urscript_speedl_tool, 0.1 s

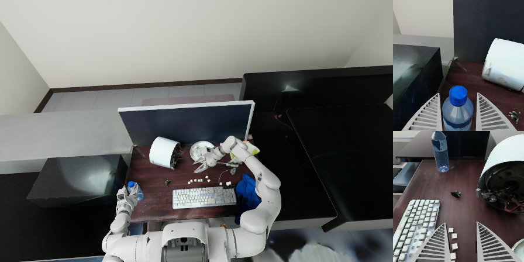R -35 1183 670, -70 70 -10, -14 0 99, 49. L -433 1123 510, -19 51 84, 98 -1 22, 60. Camera 1339, -2 76 65, 100 3 0

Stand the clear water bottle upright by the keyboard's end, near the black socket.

speedl(in_tool([0.000, 0.000, 0.000, 0.00, 0.00, 0.00]), a=5) # right
rq_move(148) # right
speedl(in_tool([0.003, 0.003, 0.059, 0.00, 0.00, 0.00]), a=5) # left
rq_move(127) # left
